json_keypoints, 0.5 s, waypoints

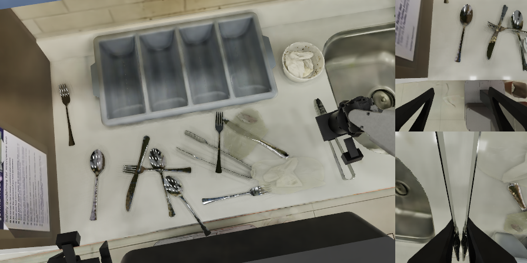R 401 -365 85, 16 -5 -99, -14 99 -7, 19. L 186 303 110, 57 -1 -82, 1 -100 1, 89. Camera 177 33 991, 29 -5 -96, -16 -99 0
{"right": {"points": [381.7, -359.7, 203.8, 403.8, -384.5, 86.9, 398.2, -346.2, 84.1]}, "left": {"points": [117.8, 303.7, 208.3, 186.4, 248.4, 110.1, 185.8, 357.7, 109.0]}}

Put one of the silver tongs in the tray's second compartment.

{"right": {"points": [482.9, -223.4, 250.9, 503.3, -217.8, 132.3, 502.1, -198.0, 134.8]}, "left": {"points": [117.7, 303.6, 208.0, 186.1, 248.2, 109.8, 185.6, 357.5, 108.7]}}
